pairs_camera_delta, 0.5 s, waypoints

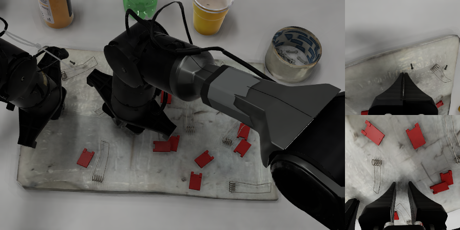R -68 11 753, -15 38 91, 81 58 -11, 20. L -184 -11 756, 5 20 98, 24 -95 18, 0. Camera 710, 7 -44 -89

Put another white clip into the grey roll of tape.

R: position x=-4 y=-5 z=+5 rotation rx=+0.3 ry=-0.8 rz=+0.4 | L: position x=-8 y=+15 z=+8 rotation rx=-2.9 ry=-1.0 rz=-0.4
